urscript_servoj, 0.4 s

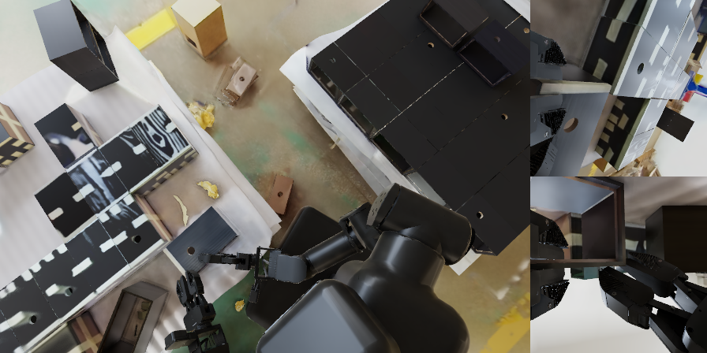R joints 4 -7 61 -79 79 33 -28, 356 104 106, 90 44 0, 0 0 100, 10. L joints -40 68 -110 -112 76 -43 19, 369 186 116, 80 -42 -43, -24 -88 41, 17. Camera 227 -84 1056, 10 -16 -98, -86 -51 0
servoj([0.0736, -0.1262, 1.0572, -1.3722, 1.3724, 0.5825, -0.4875]) # right
rq_move(225) # right
servoj([-0.6995, 1.1928, -1.9180, -1.9462, 1.3223, -0.7514, 0.3382]) # left
rq_move(202) # left

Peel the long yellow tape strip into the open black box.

rq_move(255) # right
servoj([-0.7267, 1.2596, -1.9111, -2.0038, 1.3374, -0.7140, 0.3221]) # left
rq_move(255) # left
